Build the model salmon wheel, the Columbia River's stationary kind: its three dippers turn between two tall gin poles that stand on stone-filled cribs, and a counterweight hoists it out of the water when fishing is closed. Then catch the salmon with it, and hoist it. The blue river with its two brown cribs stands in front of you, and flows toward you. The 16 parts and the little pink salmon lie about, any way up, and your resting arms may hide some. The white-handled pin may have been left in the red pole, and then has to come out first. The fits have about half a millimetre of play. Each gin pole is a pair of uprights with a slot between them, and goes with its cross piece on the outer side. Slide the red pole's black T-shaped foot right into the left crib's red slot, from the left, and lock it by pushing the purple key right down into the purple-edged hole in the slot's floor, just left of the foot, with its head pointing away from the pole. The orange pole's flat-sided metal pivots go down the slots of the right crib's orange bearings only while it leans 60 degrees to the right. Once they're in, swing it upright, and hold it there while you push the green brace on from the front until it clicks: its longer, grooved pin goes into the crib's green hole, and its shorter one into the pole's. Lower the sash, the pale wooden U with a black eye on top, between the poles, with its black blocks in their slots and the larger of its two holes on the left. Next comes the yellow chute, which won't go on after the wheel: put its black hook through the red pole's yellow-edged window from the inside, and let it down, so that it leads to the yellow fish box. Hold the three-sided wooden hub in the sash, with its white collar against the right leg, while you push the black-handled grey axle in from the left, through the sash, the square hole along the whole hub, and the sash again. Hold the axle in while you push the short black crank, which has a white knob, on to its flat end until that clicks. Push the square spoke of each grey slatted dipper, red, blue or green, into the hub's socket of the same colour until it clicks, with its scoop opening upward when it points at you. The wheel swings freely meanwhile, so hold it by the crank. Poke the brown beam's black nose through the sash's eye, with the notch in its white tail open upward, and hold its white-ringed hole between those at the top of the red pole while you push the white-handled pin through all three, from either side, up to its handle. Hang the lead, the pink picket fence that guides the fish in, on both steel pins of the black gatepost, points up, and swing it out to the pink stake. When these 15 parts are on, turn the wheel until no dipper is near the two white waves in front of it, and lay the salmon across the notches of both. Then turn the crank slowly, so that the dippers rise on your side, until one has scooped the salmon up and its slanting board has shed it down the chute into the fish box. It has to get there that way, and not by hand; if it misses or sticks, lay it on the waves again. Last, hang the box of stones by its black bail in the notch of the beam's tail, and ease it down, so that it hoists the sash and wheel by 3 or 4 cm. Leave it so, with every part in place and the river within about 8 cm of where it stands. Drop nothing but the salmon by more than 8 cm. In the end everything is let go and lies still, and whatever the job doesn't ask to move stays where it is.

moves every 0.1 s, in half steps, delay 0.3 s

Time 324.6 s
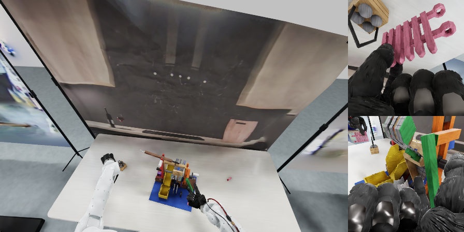C545 R530780360481487597565424502048e604735253 L386787410528587541417500556008e396748292

R531498491502490477500 L553486448499524501498
R520498494503494486500 L533494462499516501498
R520500494503494486500 L535492464500516500498
R525500494501492482500 L544488457499522499498
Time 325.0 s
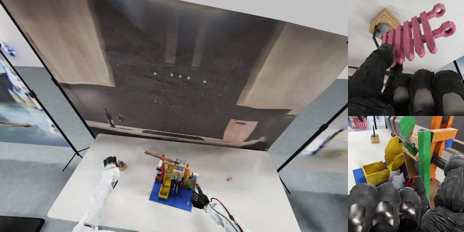C545 R535780359474488596555417505048e608729253 L395784402533587538425500566008e391748284

R531500494502490477500 L551486449499526501498
R518498495501492484500 L532492464499516501498
R520500494501492484500 L537494464500516500498
R524500495502490480500 L547490459500522500498
